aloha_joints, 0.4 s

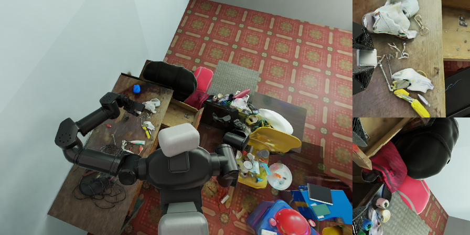R joints 19 -8 -27 -153 17 70 59, 381 -332 122, 78 23 -58, 29 -96 1, 92. L joints 50 111 41 -118 19 16 -63, 407 273 120, 0 -18 -98, -91 41 -8, 25. Camera 4 3 1162, 31 -1 -95, -7 -100 -1
[0.881, 1.946, 0.721, -2.055, 0.331, 0.281, -1.094, 0.27, 0.325, -0.140, -0.472, -2.664, 0.301, 1.215, 1.034, 1.00]

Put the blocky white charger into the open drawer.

[1.028, 2.292, 0.911, -2.091, 0.555, 0.553, -0.903, 0.00, 0.325, -0.140, -0.472, -2.664, 0.301, 1.215, 1.034, 1.00]
